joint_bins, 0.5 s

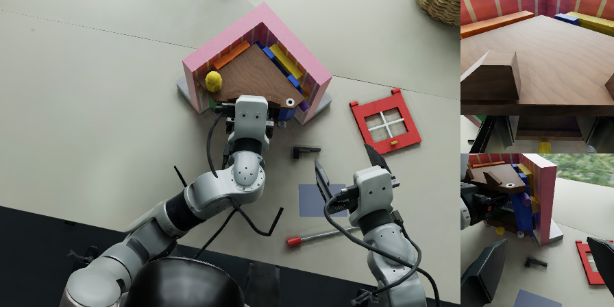R joints 6 -58 -18 -37 64 36 8, 304 -169 170, 84 46 -28, 48 -88 1, 80. L joints -44 -3 -32 0 -36 38 65, 400 -8 143, 96 9 -25, 10 -100 0, 45. Camera 77 -32 936, 25 5 -97, 20 -98 0

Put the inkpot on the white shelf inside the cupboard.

128 128 128 128 128 128 128 245 121 128 131 143 129 121 120 1
